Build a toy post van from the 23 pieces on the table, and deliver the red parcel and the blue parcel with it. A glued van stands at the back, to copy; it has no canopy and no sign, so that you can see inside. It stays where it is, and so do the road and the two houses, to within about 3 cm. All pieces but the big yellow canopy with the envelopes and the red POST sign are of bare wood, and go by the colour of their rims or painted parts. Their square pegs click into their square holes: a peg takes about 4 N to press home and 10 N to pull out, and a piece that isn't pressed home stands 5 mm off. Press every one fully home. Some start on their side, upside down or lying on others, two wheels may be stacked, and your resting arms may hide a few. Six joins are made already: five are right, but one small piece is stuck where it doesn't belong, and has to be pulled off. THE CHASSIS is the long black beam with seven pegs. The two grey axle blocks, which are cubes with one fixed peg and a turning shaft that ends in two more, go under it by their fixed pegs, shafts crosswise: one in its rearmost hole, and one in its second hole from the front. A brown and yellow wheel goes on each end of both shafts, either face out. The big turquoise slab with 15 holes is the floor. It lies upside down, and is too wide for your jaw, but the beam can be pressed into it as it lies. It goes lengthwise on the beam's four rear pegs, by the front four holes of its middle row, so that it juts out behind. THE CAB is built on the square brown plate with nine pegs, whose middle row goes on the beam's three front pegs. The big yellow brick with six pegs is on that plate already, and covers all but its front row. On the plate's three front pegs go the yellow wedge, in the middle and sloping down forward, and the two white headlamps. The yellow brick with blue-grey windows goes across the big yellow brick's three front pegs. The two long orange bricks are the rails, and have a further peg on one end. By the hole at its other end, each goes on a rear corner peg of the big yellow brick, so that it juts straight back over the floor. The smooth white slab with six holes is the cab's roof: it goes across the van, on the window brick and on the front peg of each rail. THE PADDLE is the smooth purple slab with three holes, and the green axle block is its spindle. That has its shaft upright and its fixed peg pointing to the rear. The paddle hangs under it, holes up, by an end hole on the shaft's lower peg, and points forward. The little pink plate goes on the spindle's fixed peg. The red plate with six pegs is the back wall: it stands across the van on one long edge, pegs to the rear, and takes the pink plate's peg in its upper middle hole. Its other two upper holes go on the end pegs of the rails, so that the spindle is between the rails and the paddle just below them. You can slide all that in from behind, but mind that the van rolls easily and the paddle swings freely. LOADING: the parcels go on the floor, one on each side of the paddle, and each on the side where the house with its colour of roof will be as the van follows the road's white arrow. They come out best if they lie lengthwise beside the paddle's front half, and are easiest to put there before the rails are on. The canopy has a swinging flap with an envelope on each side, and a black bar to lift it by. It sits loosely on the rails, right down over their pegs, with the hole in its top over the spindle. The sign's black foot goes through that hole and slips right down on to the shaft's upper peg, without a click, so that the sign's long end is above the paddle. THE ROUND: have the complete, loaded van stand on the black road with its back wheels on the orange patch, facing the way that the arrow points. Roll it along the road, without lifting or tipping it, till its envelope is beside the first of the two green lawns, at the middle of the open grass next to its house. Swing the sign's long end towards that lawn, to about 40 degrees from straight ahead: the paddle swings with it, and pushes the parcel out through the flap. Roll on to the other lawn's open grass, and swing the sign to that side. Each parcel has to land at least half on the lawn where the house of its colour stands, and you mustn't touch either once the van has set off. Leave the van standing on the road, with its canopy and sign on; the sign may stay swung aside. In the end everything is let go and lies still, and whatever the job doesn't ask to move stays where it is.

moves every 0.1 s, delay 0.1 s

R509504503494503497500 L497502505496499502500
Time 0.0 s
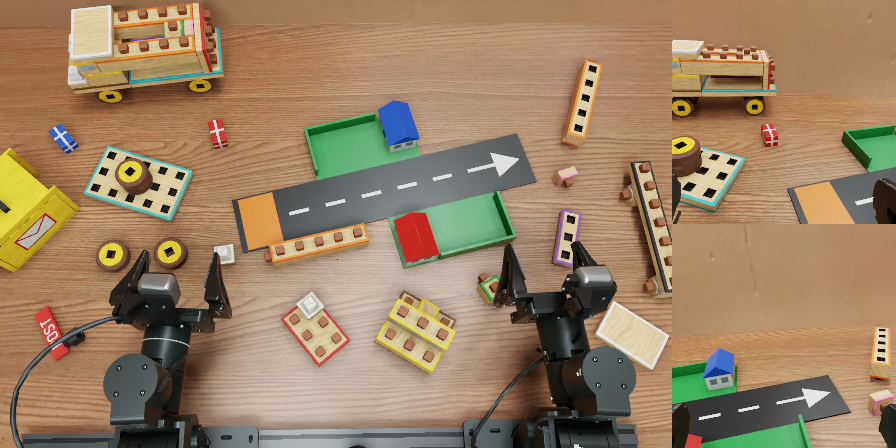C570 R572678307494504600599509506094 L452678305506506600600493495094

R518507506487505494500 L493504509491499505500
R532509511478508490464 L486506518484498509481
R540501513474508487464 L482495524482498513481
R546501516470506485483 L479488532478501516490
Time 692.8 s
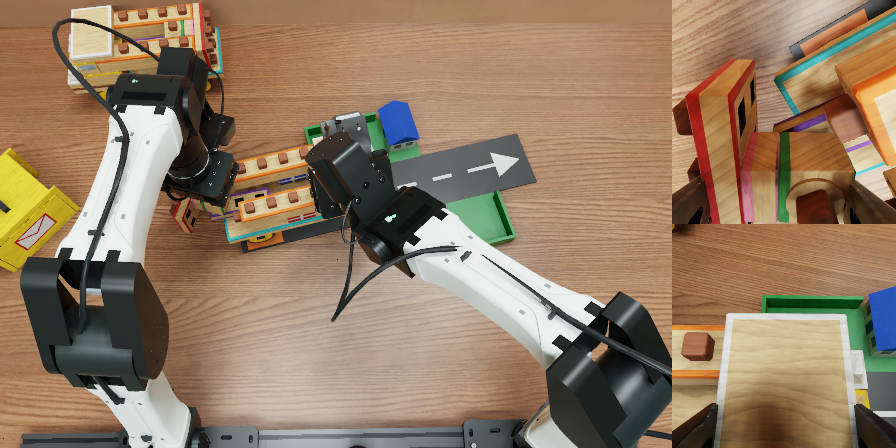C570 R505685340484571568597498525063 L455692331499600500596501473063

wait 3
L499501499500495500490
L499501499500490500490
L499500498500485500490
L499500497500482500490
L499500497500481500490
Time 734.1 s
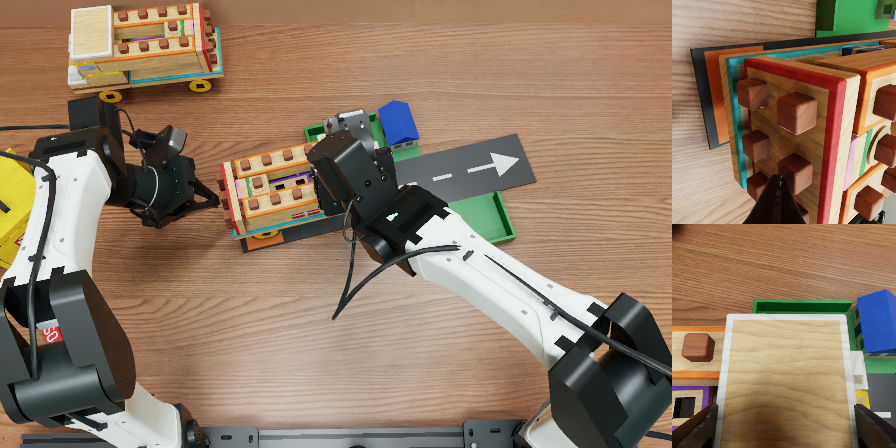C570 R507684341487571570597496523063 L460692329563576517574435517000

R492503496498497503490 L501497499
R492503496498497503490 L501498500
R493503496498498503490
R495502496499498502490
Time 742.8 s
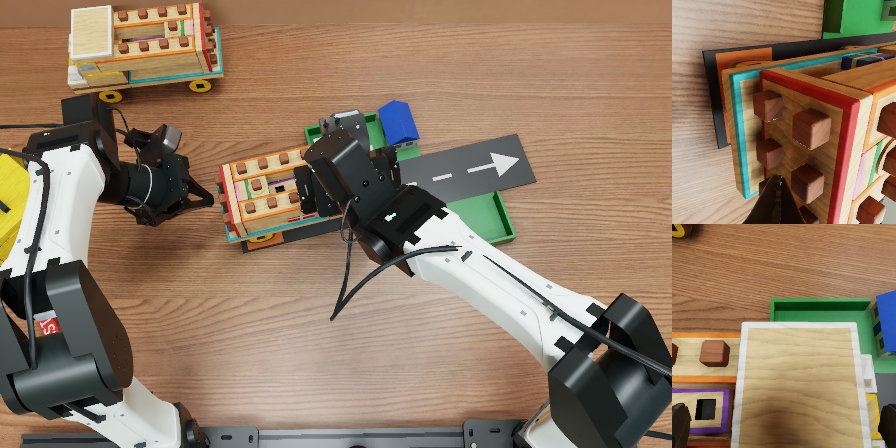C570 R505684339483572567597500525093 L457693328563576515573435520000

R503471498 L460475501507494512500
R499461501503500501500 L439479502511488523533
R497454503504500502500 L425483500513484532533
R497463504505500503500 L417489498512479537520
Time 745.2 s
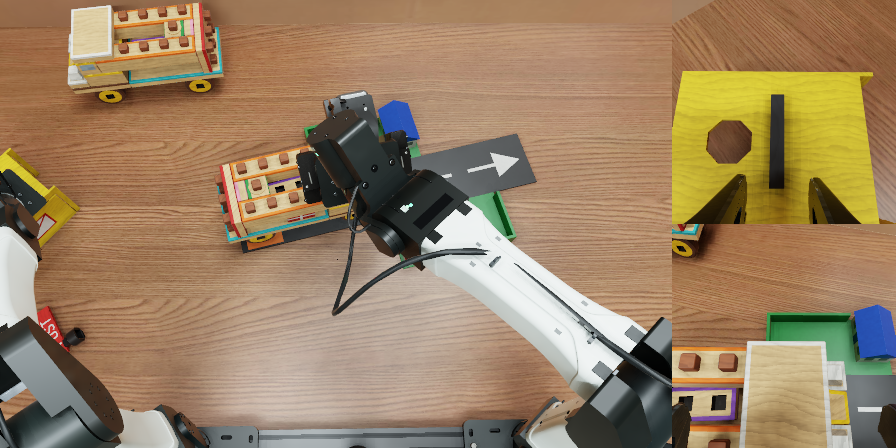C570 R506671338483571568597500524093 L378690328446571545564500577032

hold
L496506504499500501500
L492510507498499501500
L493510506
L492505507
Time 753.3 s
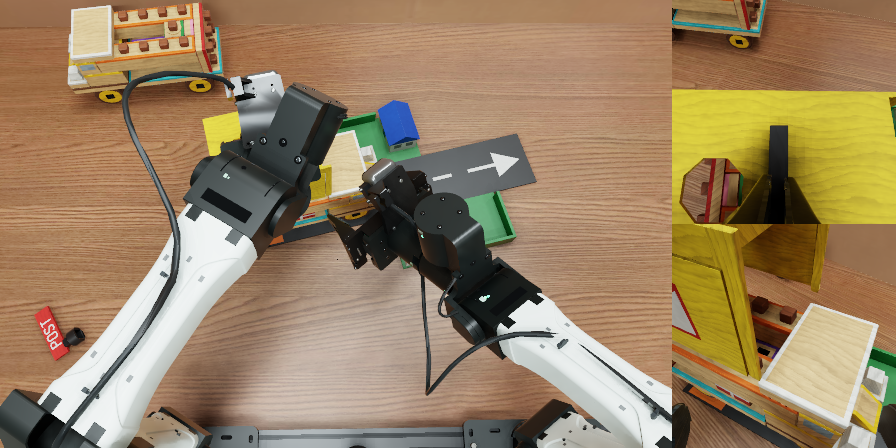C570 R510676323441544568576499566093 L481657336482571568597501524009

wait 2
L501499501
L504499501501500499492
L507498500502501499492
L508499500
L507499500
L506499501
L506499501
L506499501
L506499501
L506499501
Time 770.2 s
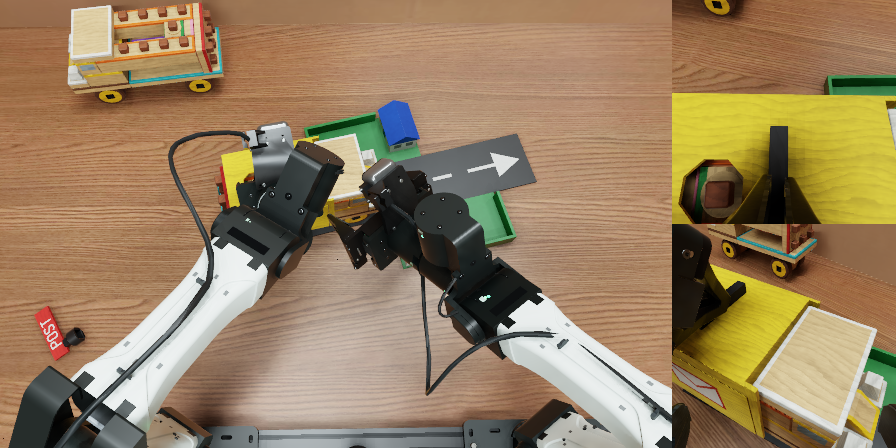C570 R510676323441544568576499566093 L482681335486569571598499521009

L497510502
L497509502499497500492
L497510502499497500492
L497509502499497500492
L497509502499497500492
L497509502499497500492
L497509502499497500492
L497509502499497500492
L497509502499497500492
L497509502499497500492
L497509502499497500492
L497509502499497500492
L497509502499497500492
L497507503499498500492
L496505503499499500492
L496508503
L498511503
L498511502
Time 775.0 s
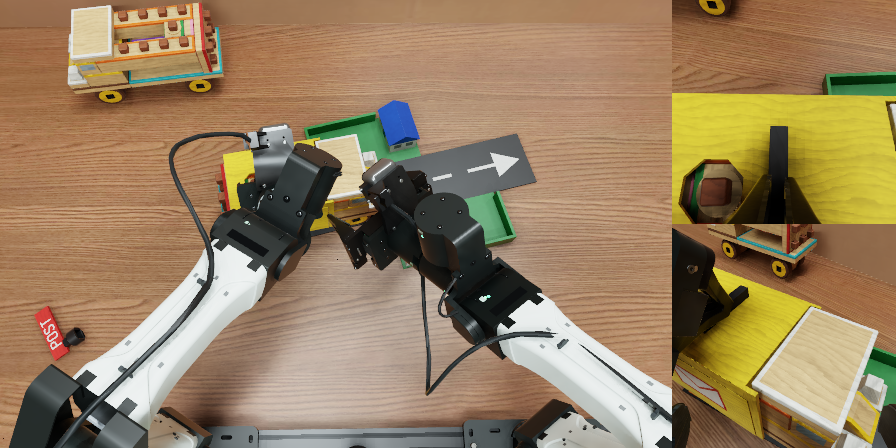C570 R510676323441544568576499566093 L482683335487569571598499519009

L498505501
L498505501
L498505501
L498505501
L498505501
L498505501
L498505501
L498505501
L498505501
L500503501
L502500500
L502500501500496499491
L501500502500494499491
L500499504500492499492
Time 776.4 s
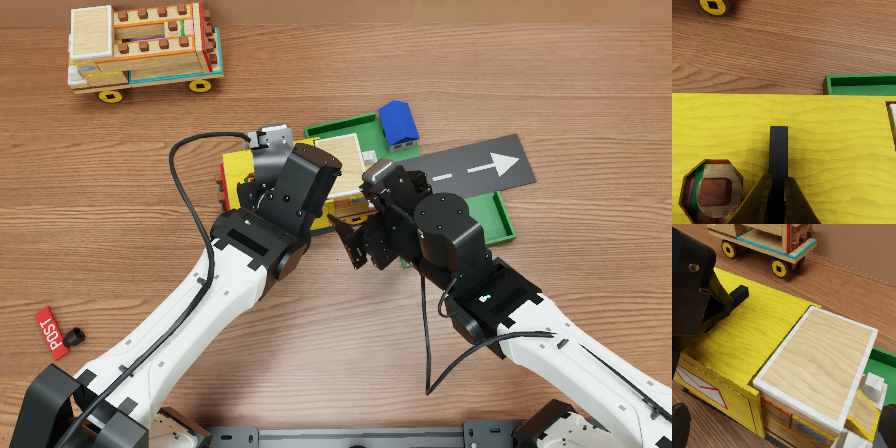C570 R510676323441544568576499566093 L482683335486569571598499520009

L500499504500492499492
L499500504501492500491
L497500503501491500491
L496499502501492500491
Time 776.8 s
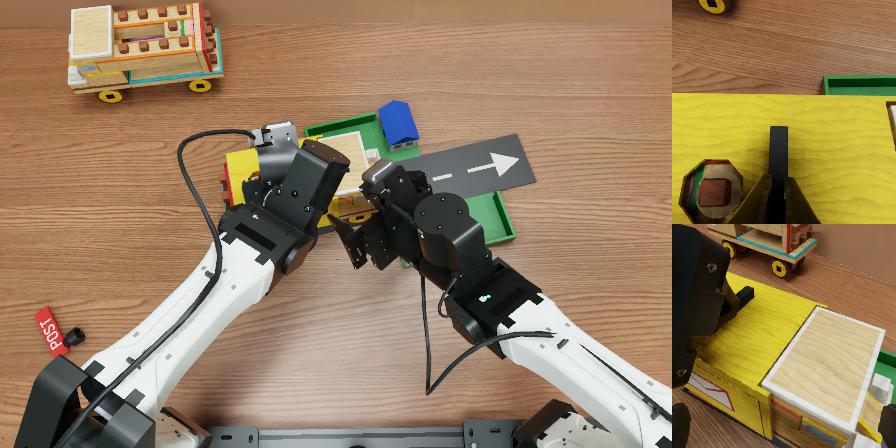C570 R510676323441544568576499566093 L484683336485569571598499522009

L495499502501492500491
L493499502502494500491
L492498502502495500491
L492499501501496500491
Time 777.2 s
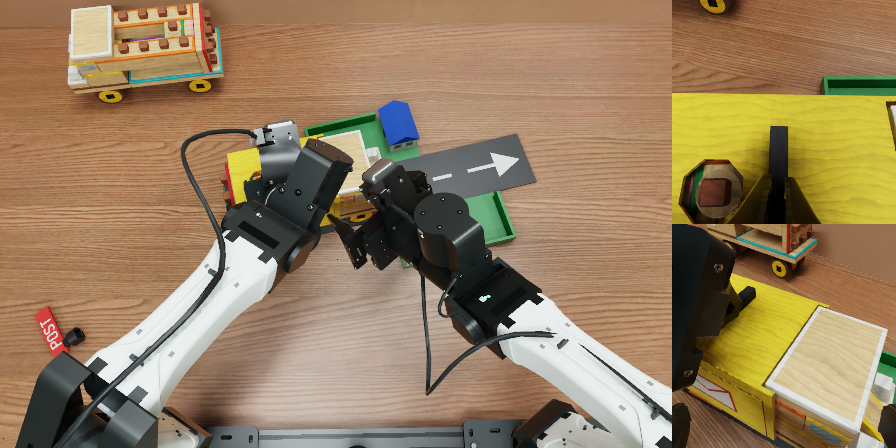C570 R510676323441544568576499566093 L484683336485569571597499522009

L492499500501497500491
L492499500501497500491
L492499500501497500491
L493499500501497500491
L493499500501497500491
L493499500501497500491
L493499500501497500491
L493499500501497500491
L493499500501497500491
L493499500501497500491
L493499500501497500491
L493499500501497500491
L493499500501497500491
L493499500501497500491
L492501501500495500491
L490502501500493500491
L489501501500491500491
L487501502500490500491
L487500503501489500491
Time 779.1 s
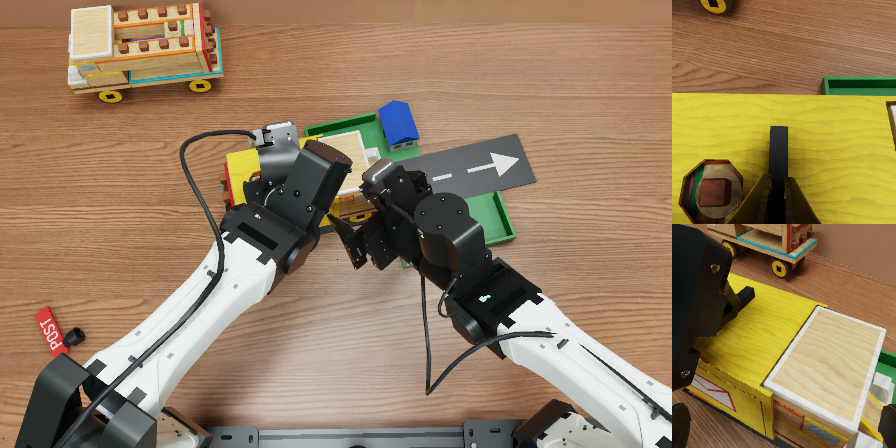C570 R510676323441544568576499566093 L484683336484569571597499523009

L486500503501488500491
L487500503501489500491
L488500503501490500491
L489499502501493500491
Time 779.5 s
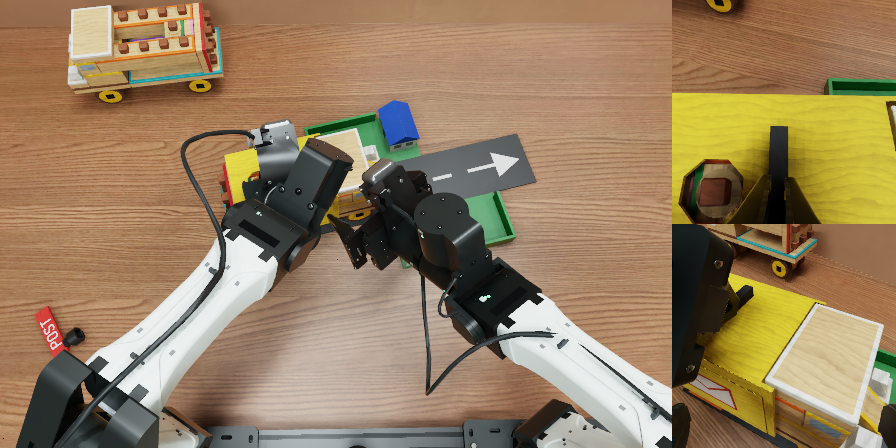C570 R510676323441544568576499566093 L483683336483569570597499525009

L490499502501495500492
L491499501501497500492
L492499500501499500492
L492500499
L492500499
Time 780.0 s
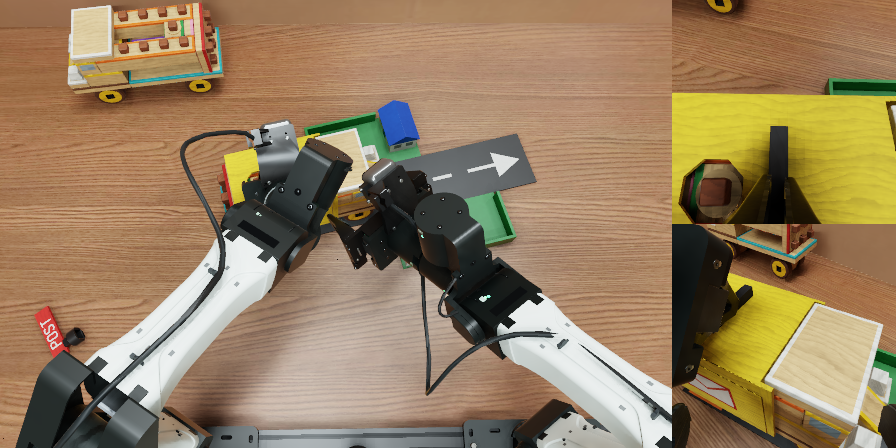C570 R510676323441544568576499566093 L483683336483569570597499525009

L493500500
L494500500
L494500500
L494500500
L495500500
L495500501
L495500501
L495500501
L495500500
L495500501
L495500501
L495500500
L495500500
L498500500
L500500500500500500491
L500500500500500500531
L500500500500500500531
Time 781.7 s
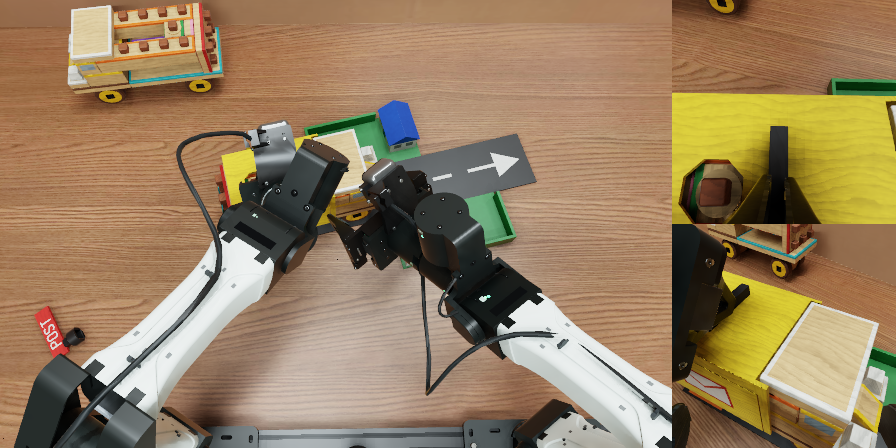C570 R510676323441544568576499566093 L483683336484569571597498524017

L498500500500499501521
L493500501500497503500
L493499501500497503500
L494499501501497502500
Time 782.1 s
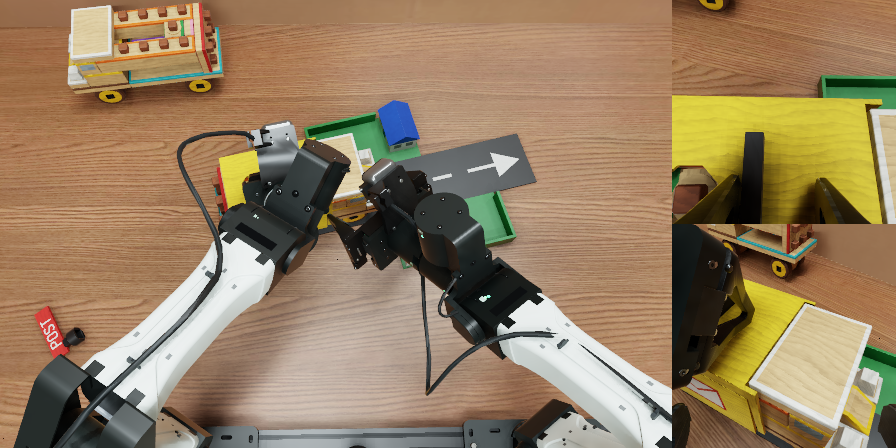C570 R510676323441544568576499566093 L484683336486569571597497523038

L494492499501498502500
L495485497501498502500
L493478495500496502500
L491471493501495501500
L476467486502482496500
L461464479502471492500
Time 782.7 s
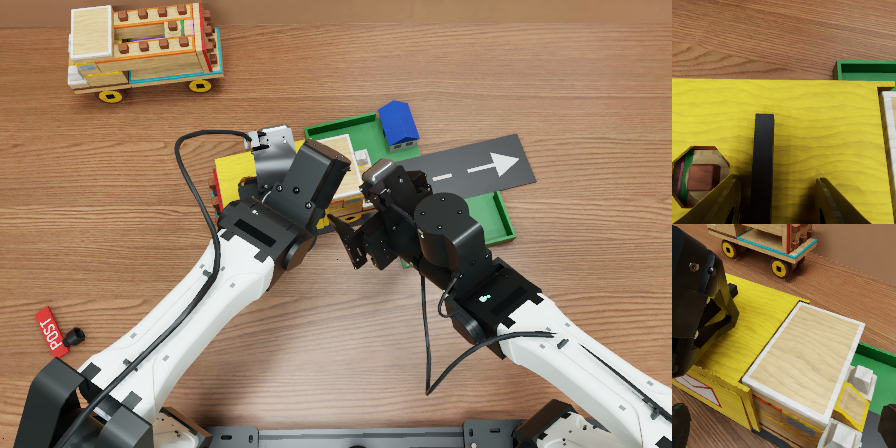C570 R510676323441544568576499566093 L481683331481576563596503527038

L442468473503457489509
L432473472507448488509
L426481470509442490505
L427487470512441491500
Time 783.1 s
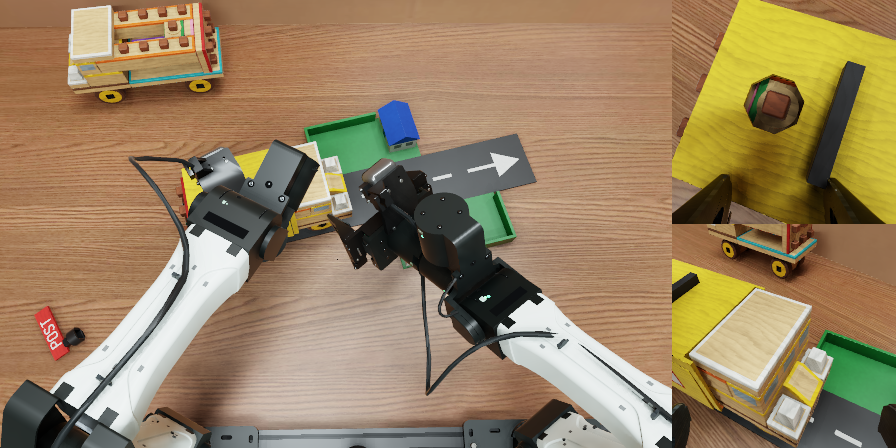C570 R510676323441544568576499566093 L460683317462584537575504566047

L428497469512441494500
L428507465509442497500
L430519462505444498500
L433532458501446499500
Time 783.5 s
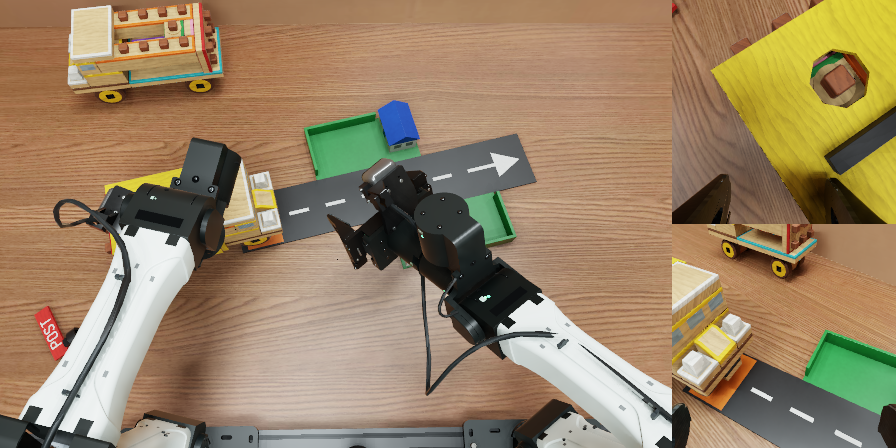C570 R510676323441544568576499566093 L436684307449584516521494598047

L438546455497449498500
L446555454495452495500
L459570454491459491500
L473586453488466485500
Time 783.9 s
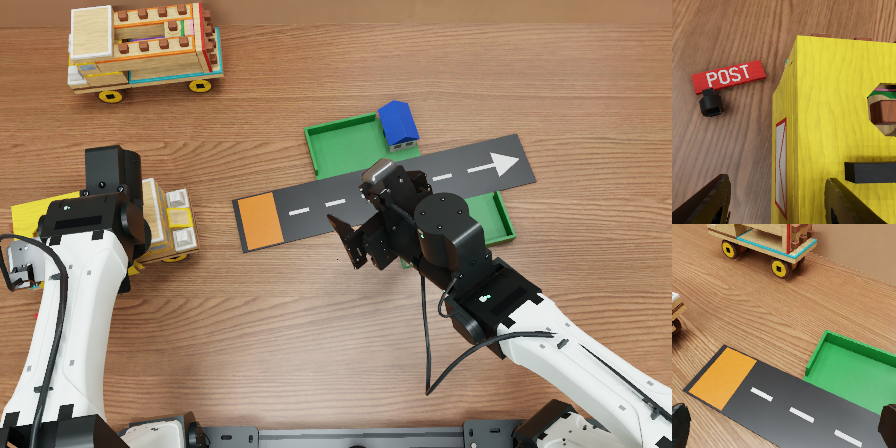C570 R510676323441544568576499566093 L407686298435576495466477591048

L498590459486480478500
L519595465486491471500
L537594474487500465500
L548592479487504459500
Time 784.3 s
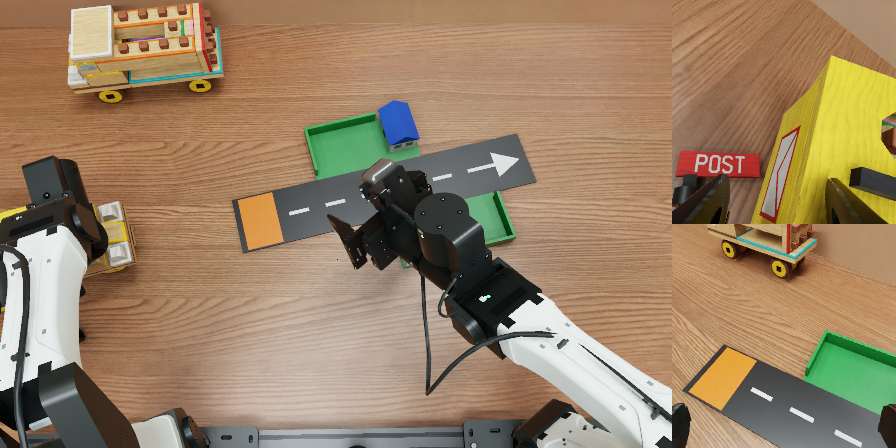C570 R510676323441544568576499566093 L392687291425563479450467580048

L554592483488506455500
L556591487490506453500
L556591488490506453500
L557591489491506452500
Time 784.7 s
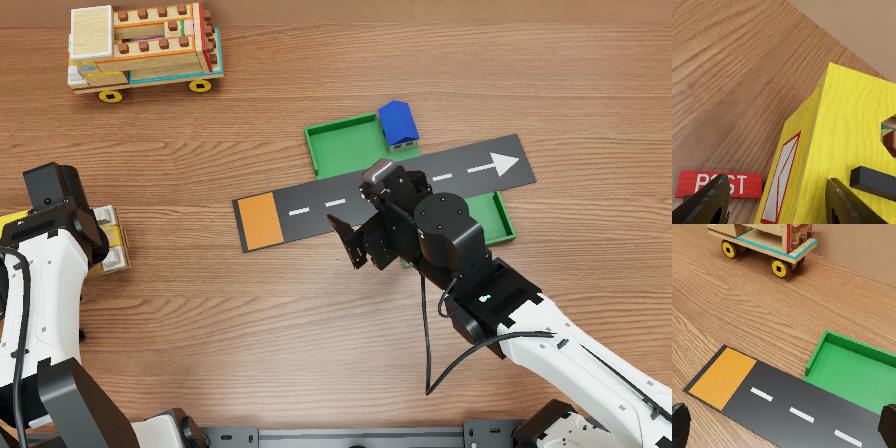C570 R510676323441544568576499566093 L391687290424561477450468581048

L557591489491506452500
L557591490492506452500
L558590493493506451500
L559590495494506450500
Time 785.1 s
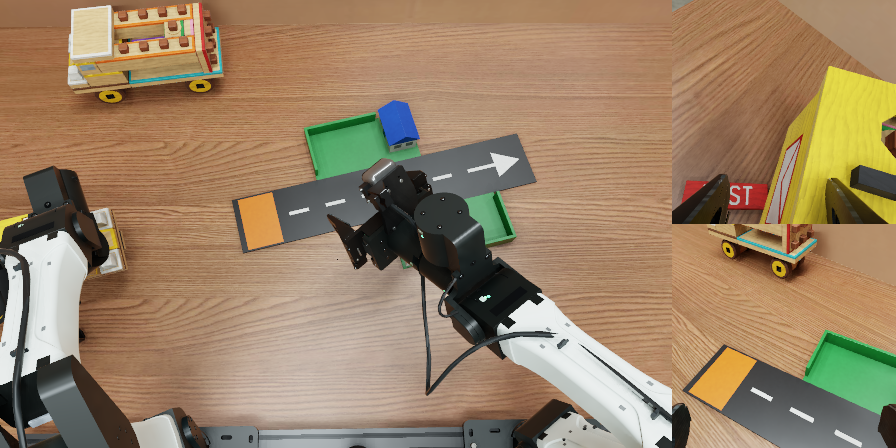C570 R510676323441544568576499566093 L391687287423558474450469581048

L560590497494507449500
L560589498495507449500
L560589500496507449500
L561588502496507448500
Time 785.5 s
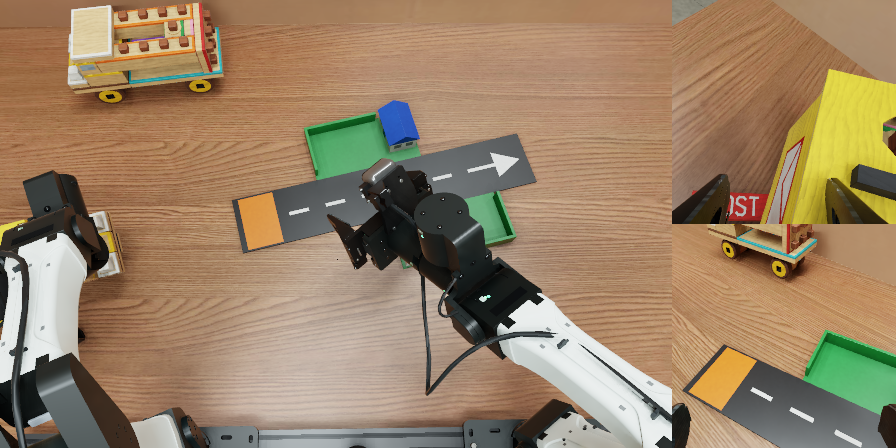C570 R510676323441544568576499566093 L390688286423557472449470581048

L561588503497507448500
L500500500500500500500
hold
L505501502
L507504505500502495500
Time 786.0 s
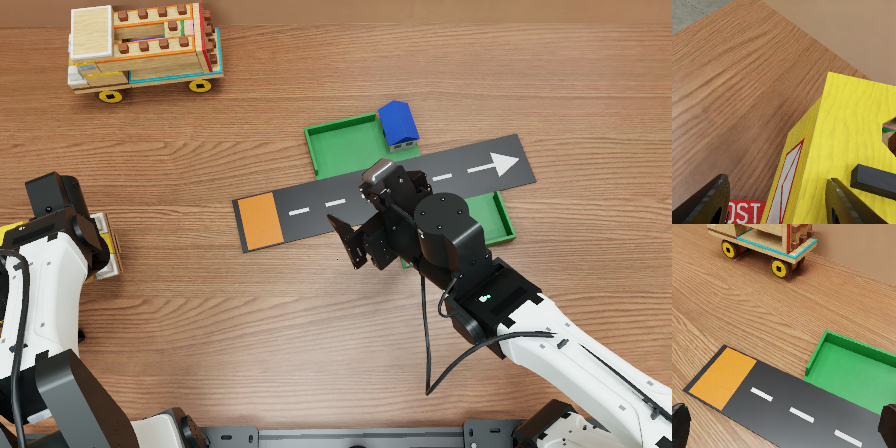C570 R510676323441544568576499566093 L390687285422554470449471581048

L506504506502502495500
L503503507503502497500
L500500504502501499500
L499500502501500500500
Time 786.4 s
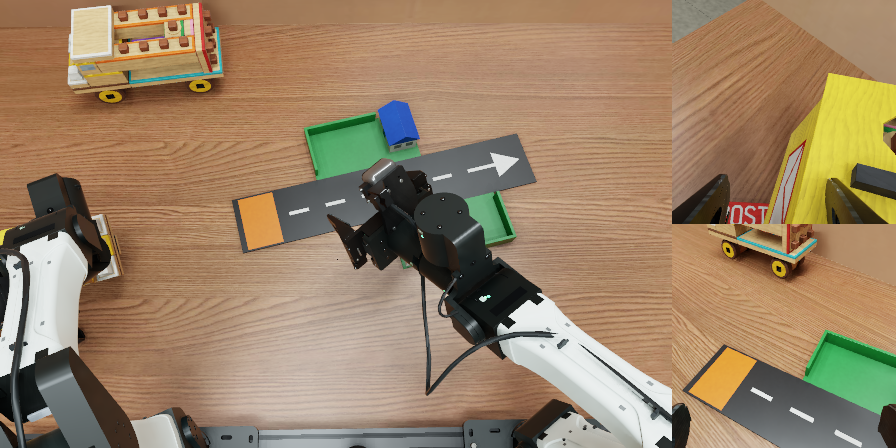C570 R510676323441544568576499566093 L390688284422554468448473581048

L499500503
L500500504
L501500504
L501500505
L501500505
L501500505
L501500504
L501500503
L500500503
L500500503
L500500503
L501500503
L501500503
L500500503
L500500502
L500500502
L500500503
L500501502500501499500
L500502501499500500500
L499502503
L498502505497500499500
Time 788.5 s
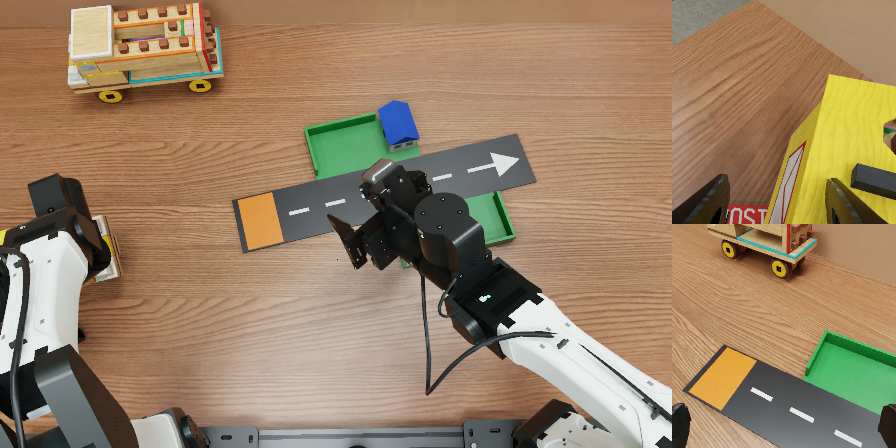C570 R510676323441544568576499566093 L390688284422553468448473581048

L498501507496500498500
L498501510496500497500
L499501510495500497500
L499501510495500497500
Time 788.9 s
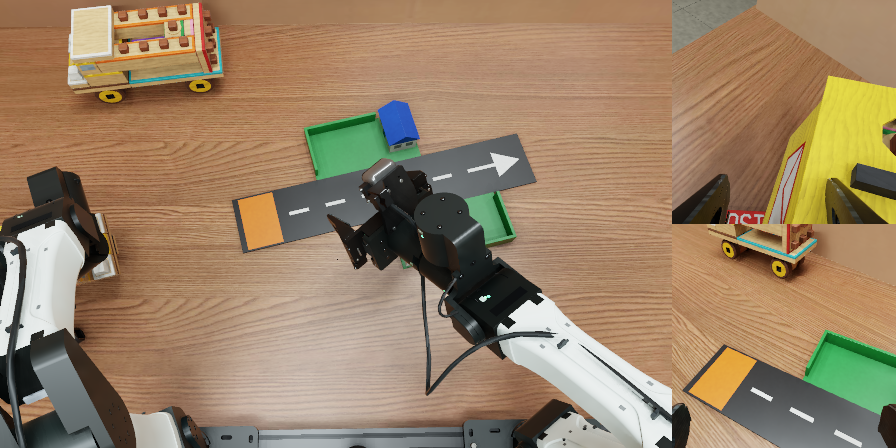C570 R510676323441544568576499566093 L388687286422551465448477582048

L500502509496500497500
L501502509496500496500
L501502509495500496500
L501502509496500496500
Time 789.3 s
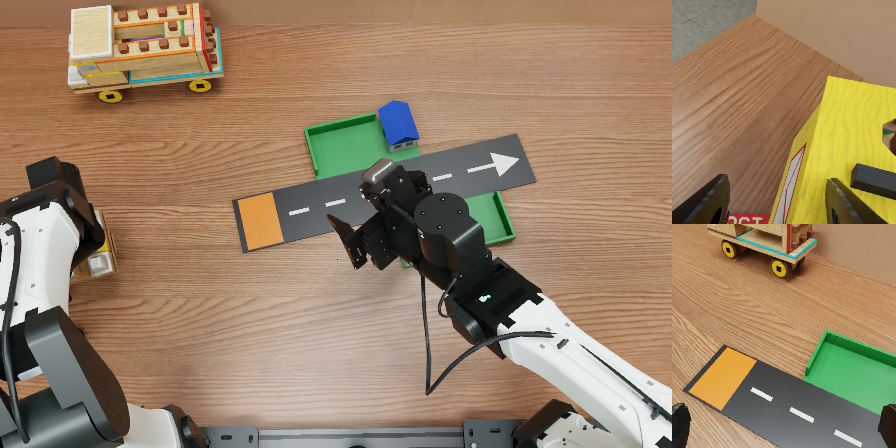C570 R510676323441544568576499566093 L387686288423550461447483583048

L502502509497500497500
L503503506499500497500
L503504504
L503504503
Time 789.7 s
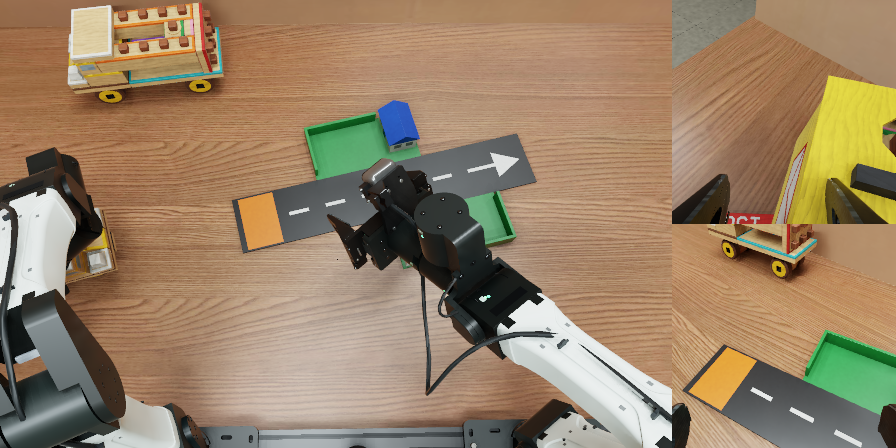C570 R510676323441544568576499566093 L387685289423550460447485583048

L503504502
L503504502
L503504502
L504504502
L503504502
L503504503
L504504502
L503504502
L503504502
L504504502
L503504505498500497500
L502503508496500497500
L501502511495500496500
L501502512494500496500
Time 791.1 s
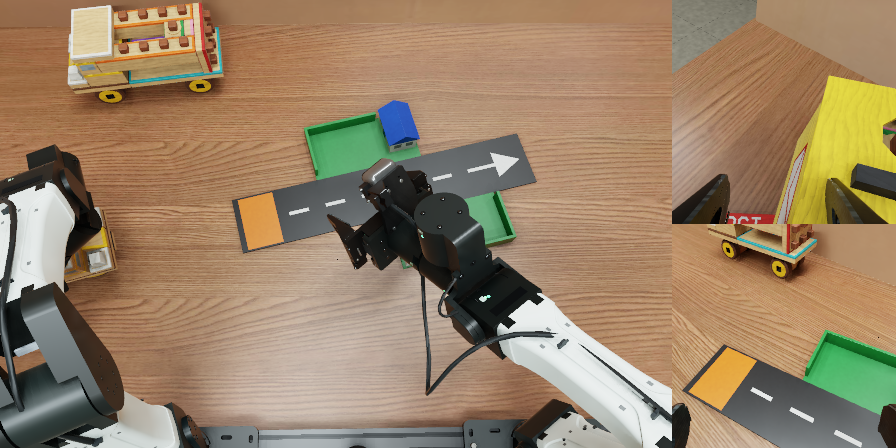C570 R510676323441544568576499566093 L386685291424549458447489584048

L501502511493500496500
L500502511493500496500
L501503508496500497500
L501503507496500497500
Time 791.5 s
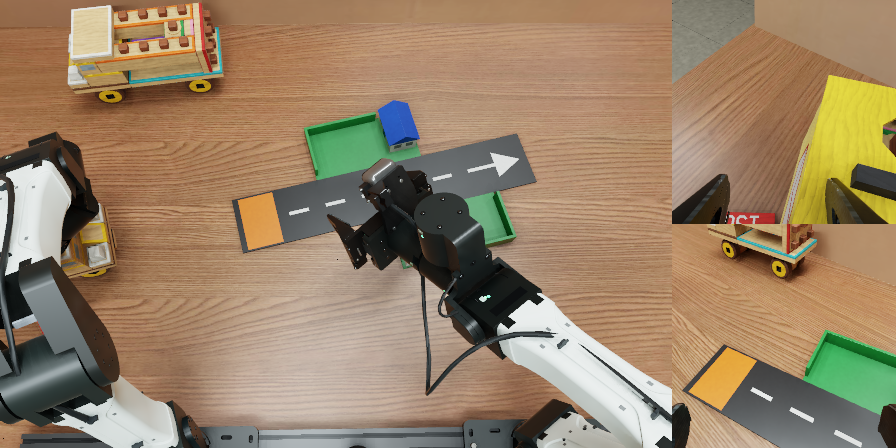C570 R510676323441544568576499566093 L386684294425548455447496585048

L502503506495500497500
L501503508495500497500
L501503508496500497500
L501503507497500497500
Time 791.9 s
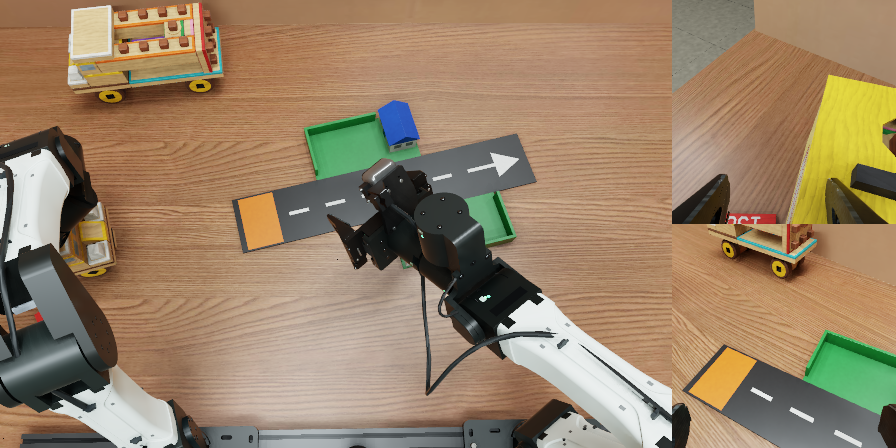C570 R510676323441544568576499566093 L385683295426547452447502585048

L501503507498500498500
L501503507
L501502507
L502503507
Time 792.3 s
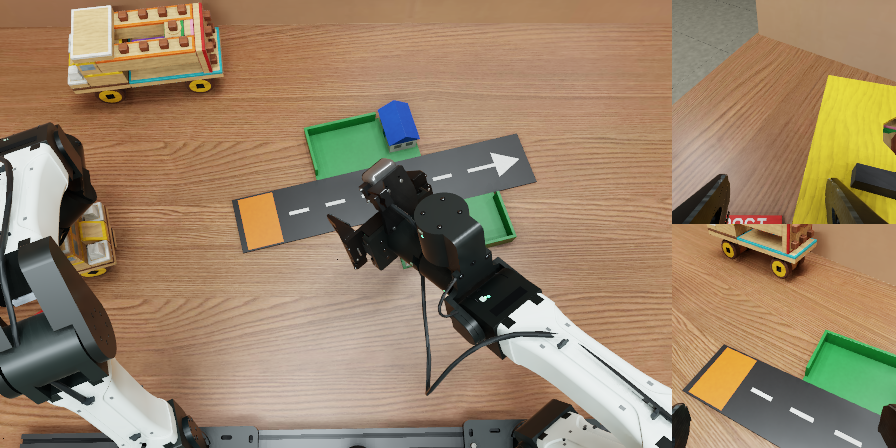C570 R510676323441544568576499566093 L385683295426546451447506584048

L501503507
L501503507
L502503507
L502503507
L501503507
L501503507
L502503507
L501503507
L501503507
L502503507
L502503507
L501503507
L500503503501500500500
L500502500
L500501500
L500499499
L500495499
L500492500
L500484501
L500476501
L499464501
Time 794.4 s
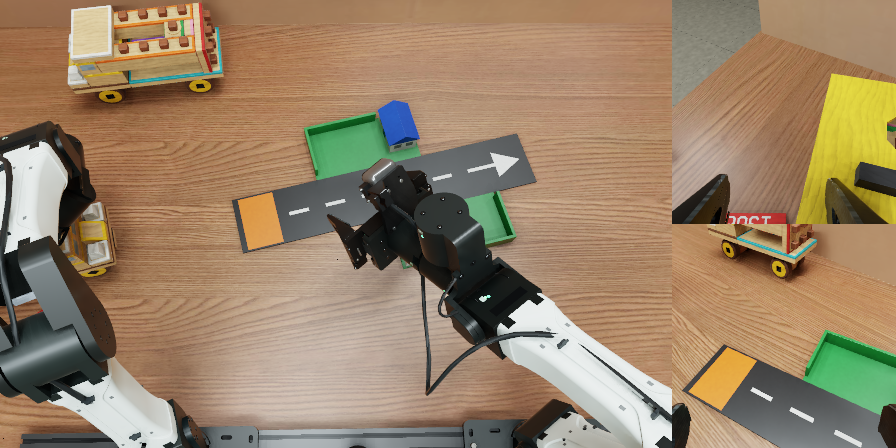C570 R510676323441544568576499566093 L387683294429549449446510584048

L495453503502501505500
L491456506504502509500
L489464507505503511500
L490471504504503511500
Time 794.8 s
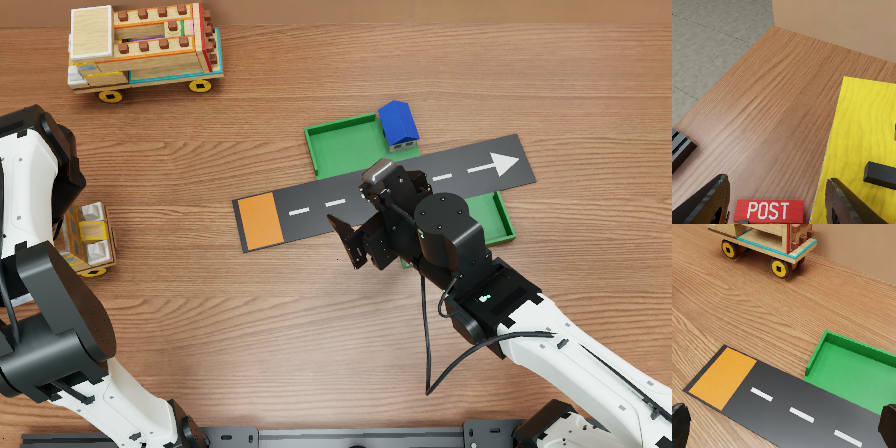C570 R510676323441544568576499566093 L388678294433552447445514583048

L489472504503503511500
L489471504503503512500
L489471504503503512500
L489474503503503512500
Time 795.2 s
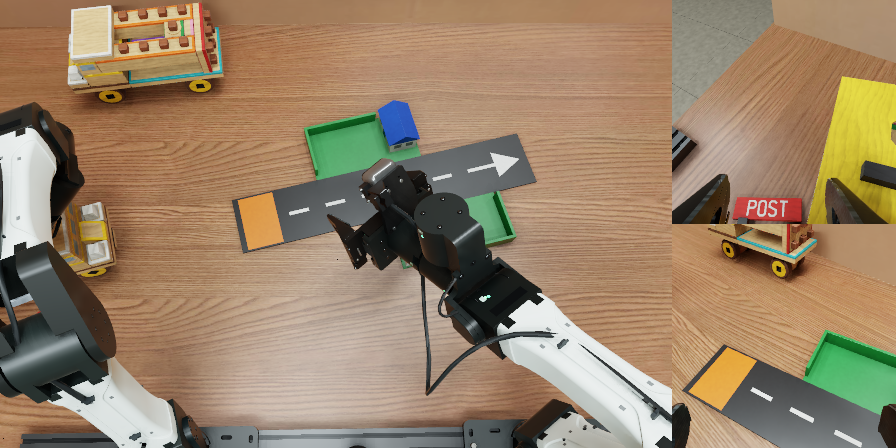C570 R510676323441544568576499566093 L388677295433552448445513583048

L491478501502503510500
L493483501501502508500
L494490501500502506500
L496495501499501504500
